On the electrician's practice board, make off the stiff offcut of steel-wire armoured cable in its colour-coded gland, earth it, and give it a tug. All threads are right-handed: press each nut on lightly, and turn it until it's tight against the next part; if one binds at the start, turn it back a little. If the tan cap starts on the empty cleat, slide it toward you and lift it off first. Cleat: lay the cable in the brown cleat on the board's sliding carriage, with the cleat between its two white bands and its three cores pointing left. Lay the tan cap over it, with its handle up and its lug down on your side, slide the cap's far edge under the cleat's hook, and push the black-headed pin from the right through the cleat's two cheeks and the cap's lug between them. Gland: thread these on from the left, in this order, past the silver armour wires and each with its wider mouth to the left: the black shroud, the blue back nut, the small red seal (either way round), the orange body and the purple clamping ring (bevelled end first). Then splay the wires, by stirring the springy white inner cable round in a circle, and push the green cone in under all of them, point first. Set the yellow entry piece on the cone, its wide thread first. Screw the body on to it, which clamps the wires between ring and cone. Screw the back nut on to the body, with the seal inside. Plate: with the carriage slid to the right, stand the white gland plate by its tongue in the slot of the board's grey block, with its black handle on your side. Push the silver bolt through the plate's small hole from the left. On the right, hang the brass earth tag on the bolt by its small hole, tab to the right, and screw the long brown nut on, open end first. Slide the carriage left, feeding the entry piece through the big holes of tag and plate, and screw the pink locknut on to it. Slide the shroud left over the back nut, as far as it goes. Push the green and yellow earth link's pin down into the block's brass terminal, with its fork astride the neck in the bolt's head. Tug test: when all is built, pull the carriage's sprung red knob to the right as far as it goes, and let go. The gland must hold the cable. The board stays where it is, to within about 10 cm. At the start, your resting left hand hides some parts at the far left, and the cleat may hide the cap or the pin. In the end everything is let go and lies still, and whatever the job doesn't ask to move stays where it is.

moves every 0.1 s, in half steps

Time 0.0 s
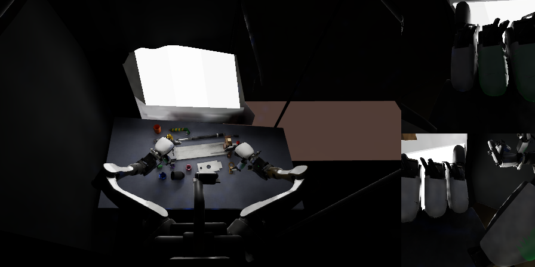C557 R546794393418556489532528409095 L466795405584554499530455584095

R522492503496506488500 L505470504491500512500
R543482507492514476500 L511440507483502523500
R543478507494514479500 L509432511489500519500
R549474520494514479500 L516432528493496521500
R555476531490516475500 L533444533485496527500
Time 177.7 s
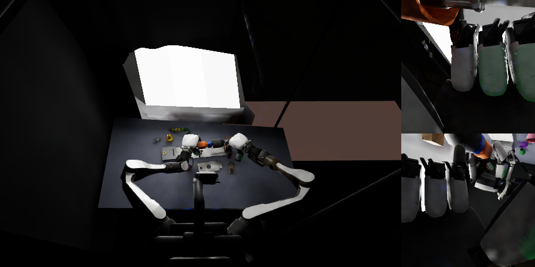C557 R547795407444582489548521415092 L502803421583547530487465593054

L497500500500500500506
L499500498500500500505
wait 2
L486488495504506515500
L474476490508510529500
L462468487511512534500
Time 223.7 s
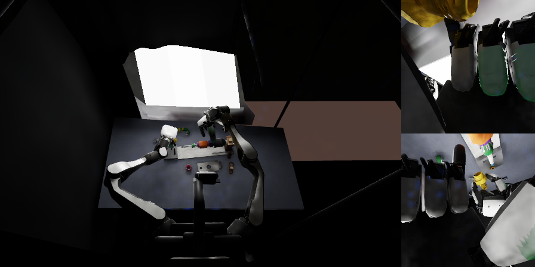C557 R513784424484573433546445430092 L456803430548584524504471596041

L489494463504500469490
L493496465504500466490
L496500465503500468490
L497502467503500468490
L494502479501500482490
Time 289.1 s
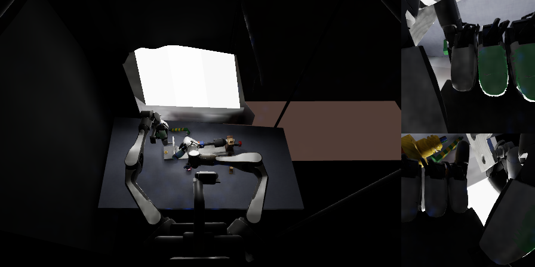C557 R468791402414550511468466412069 L450791417570553451489574566018

L512500503
L511498501
L511498501
L510498500
L510500500
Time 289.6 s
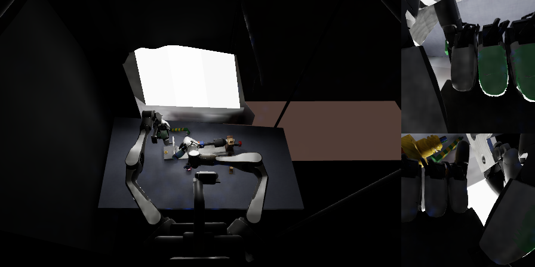C557 R468791402414550511468466412069 L452790417570553452489575566018

L510502500
L510502503
L508500504
L511498504
L512498503
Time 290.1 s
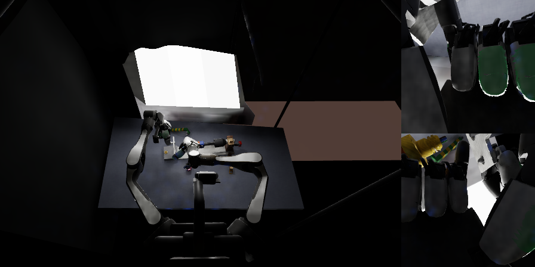C557 R468791402414550511468466412069 L454791417569553451489574566018

L511500501
L507500499
hold
hold
hold
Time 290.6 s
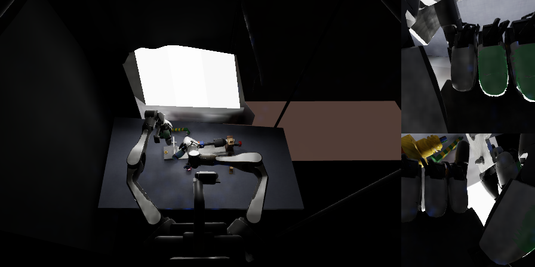C557 R468791402414550511468466412069 L455791417569553451489574566018

hold
L503500500
L506498501
L507500499
L507500499
L507502499
L508502501
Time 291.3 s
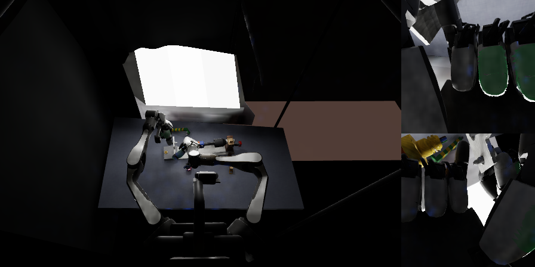C557 R468791402414550511468466412069 L456791417569553452489574566018

L510500503
L511500504
L510500503
L507500499
L507500499
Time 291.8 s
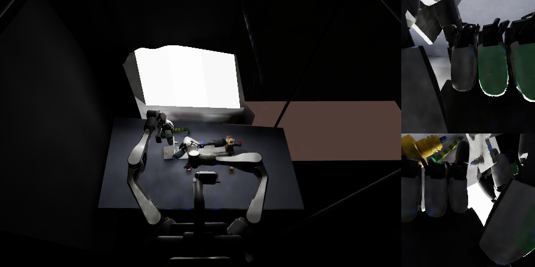C557 R468791402414550511468466412069 L458791418569554452489574566018

L506500501
L506500501
L506500501
L506498501
L506498501
L504500499
L504500499
L504500499
L504498499
L504500499
hold
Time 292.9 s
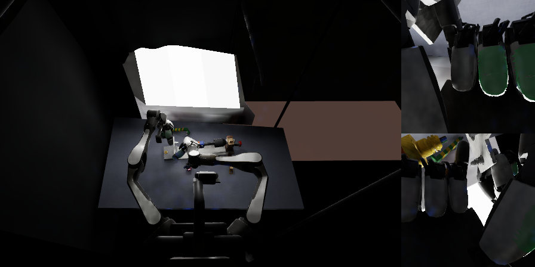C557 R468791402414550511468466412069 L458791418569554452489574566018

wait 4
R521482491507490489500 L506498501
R543462484515480481500 L506498501
R535464490513486487500 L506500501
R545460496516486488496 L507500499
R556460487518480481500 L508500501
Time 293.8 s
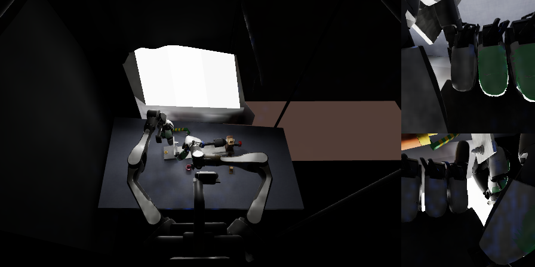C557 R474786399420559506476477406069 L458791418569554452488574566018

R543468490513486487500 L508498501
R546464494513486487500 L508500501
R557464489517480482500 L508500501
R542470492511486489500 L508500501
R546468494513486487493 L508498501
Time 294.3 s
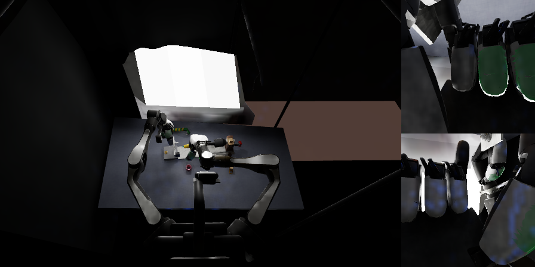C557 R487778396430571502489492401069 L458791418569554452488574566018

R558466490518480481493 L508500501
R544472491513484490495 L507500499
R551472494514486489494 L507500499
R562470492517480482500 L506498501
R548474493513486487500 L506498501
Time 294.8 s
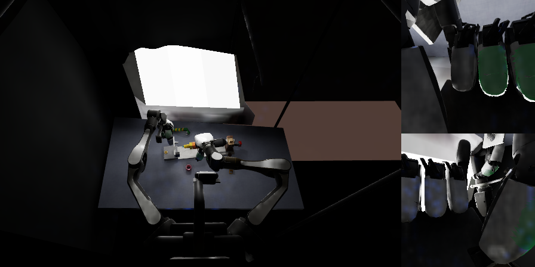C557 R498772394441581501505505400061 L458791418569554452488574566018

R552476495513486490495 L506500501
R564476491517480482500 L506500501
R547480492511486489500 L506500501
R555480495511488489495 L506500501
R568482493517480482500 L506498501
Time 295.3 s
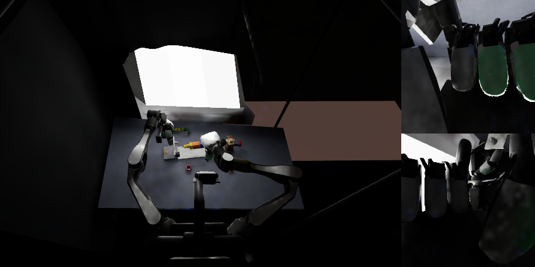C557 R510768392453588502523515404055 L458791418569554452488574566018

R548484493511486489500 L506498501
R558488496510488490495 L506500501
R565490493515480483495 L504500499
R551490494511486491500 L506500501
R558494496513488490495 L506498501
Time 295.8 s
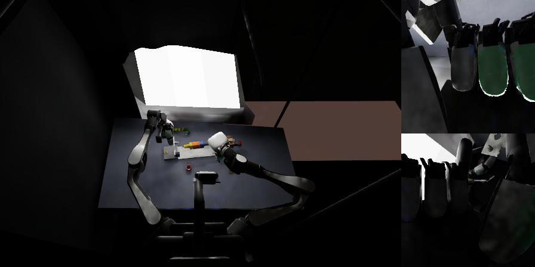C557 R522766392464593507539521410050 L458791418569554452488574566018

R570498496517482482500 L506498501
R552500492510488490500 L506500501
R558506493510490490495 L504500499
R569512494515480481495 L506500501
R549510492510486490500 L506498501
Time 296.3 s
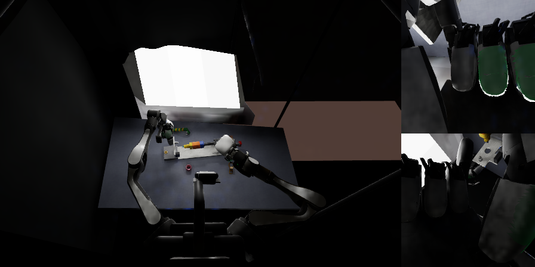C557 R534766391477596514557525422044 L458791418569554452488574566018

R555518495508490494495 L506498501
R564528498515482483500 L506500501
R548522496507488489500 L504500499
R552532498509490488500 L506500501
R553544500515484483500 L506498501
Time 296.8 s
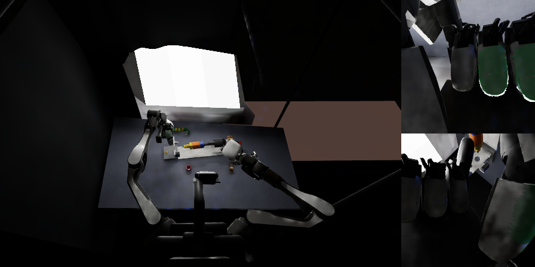C557 R545772390486596523572526435040 L458791418569554452488574566018

R540538497509488485500 L506498501
R536548497507490489500 L506500501
R530556500517480482500 L504500499
R522550493506488488500 L506500501
R514556495507486487500 L506498501
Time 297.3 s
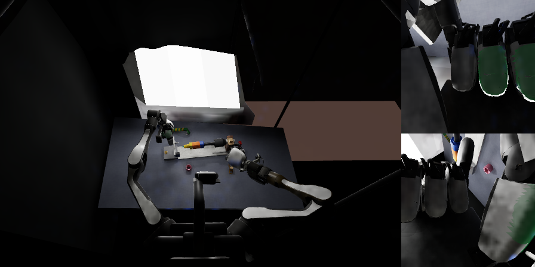C557 R553783390497595530581520445040 L458791418569554452488574566018

R506562501515478483500 L506498501
R502556496506484488500 L506500501
R495562494507484487500
R492564499517478482500 L504500499
R492558493507484489500 L506498501
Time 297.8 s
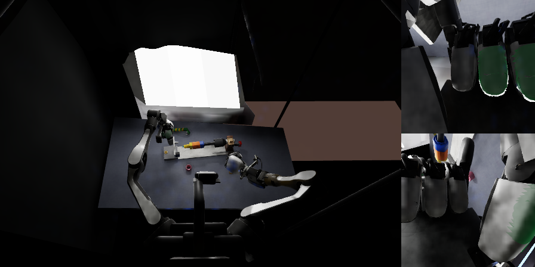C557 R554796391504590544592513463040 L458791418569554452488574566018

R487558493504486489500 L506498501
R483550498511484489500 L506500501
R486554495509484488500 L504500499
R489540493502490493500 L506500501
R490530497504492495500 L506498501
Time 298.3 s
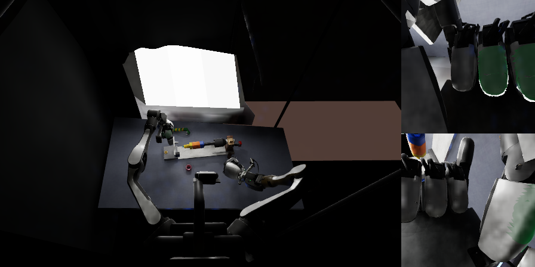C557 R553806390508586550596507473040 L458791418569554452488574566018

R489526499505492494500 L504498499
R490528497505492494500 L506500501
R490524497504492495500 L504500499
R493520498504494495500 L506498501
R493518498504494495500 L506498501
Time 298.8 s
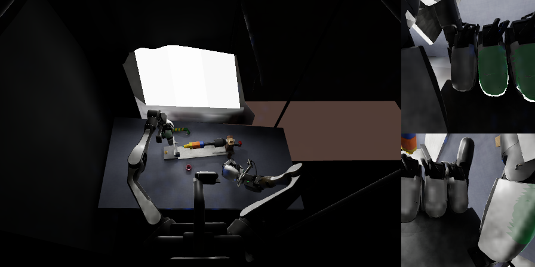C557 R551810390509583555598503479040 L458791418569554452488574566018

R493518498502494496500 L506500501
R494518499502494496500 L504500499
R496512501503496498500 L504500499
R497506500 L506498501
L506498501
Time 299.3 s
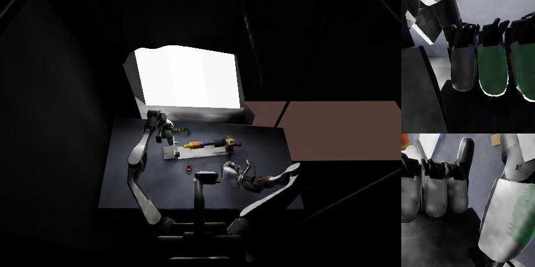C557 R550813390509582557598501483040 L458791418569554452488574566018

L504498502
L504500499
L504500499
L504500499
L504498502
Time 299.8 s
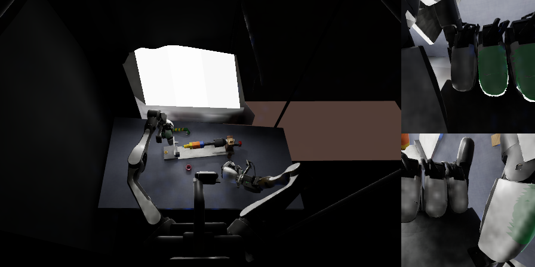C557 R550813390509582557598501483040 L458791418569554452488574566018

L506498501
L506500501
L504500499
L504500499
L504500502
L506498501
